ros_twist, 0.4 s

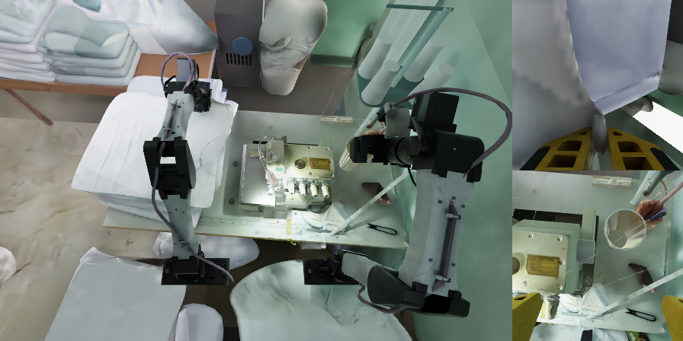R 277 -267 634, 49 -1 -87, 1 -100 1, 94. L 592 216 443, 58 -16 -80, 79 -13 60, 8. Camera -26 46 1184, 40 -1 -91, 0 -100 2

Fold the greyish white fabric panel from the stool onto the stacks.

right_twist: {linear: {x: 0.000, y: 0.000, z: 0.000}, angular: {x: 0.00, y: 0.00, z: 0.00}}
right_gripper: {position: 0.094}
left_twist: {linear: {x: 0.000, y: 0.000, z: 0.002}, angular: {x: 0.00, y: -0.01, z: 0.00}}
left_gripper: {position: 0.000}
